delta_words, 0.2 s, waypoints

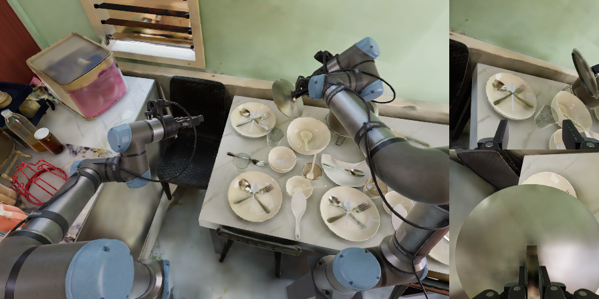R 270 768 776, -57 80 17, 82 57 5, 14. L -126 731 626, 62 45 64, 77 -50 -40, 56. Camera 1075, -2 83 55, 100 3 0

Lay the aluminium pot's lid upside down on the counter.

R left 56 down 4 near 9 tipnear 8 cw 14 tipleft 12 close 10 L right 50 down 12 away 22 tipaway 3 cw 3 tipright 5 close 4
